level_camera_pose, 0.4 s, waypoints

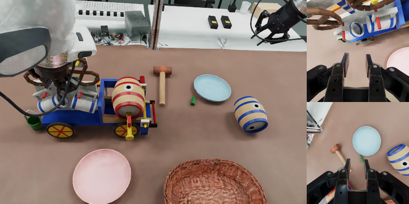R 448 390 705, -26 91 32, 73 40 -55, 29. L -232 422 401, -29 91 29, 92 35 -18, 29. Camera 745, 8 75 66, 99 -10 0
R612598426474591532573540445029 L442606350471591529592535482029

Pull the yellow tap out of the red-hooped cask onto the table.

L458611349479597514597522489029
